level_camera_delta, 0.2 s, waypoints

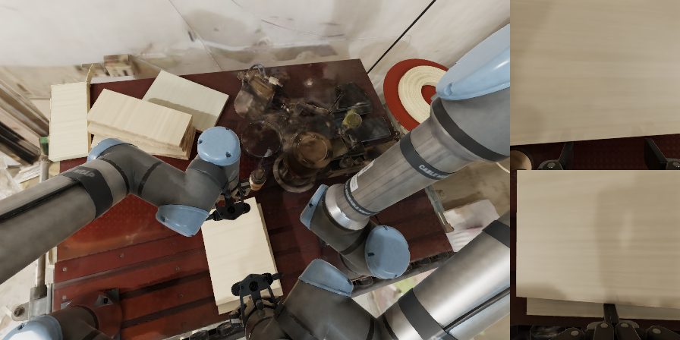R 74 681 -113, -4 99 12, 96 0 28, 0. L -7 687 148, 4 99 -11, -96 0 -28, 67. Camera 748, 11 93 34, 99 -12 0

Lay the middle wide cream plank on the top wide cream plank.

R507515488501505500500 L517516482499505500499
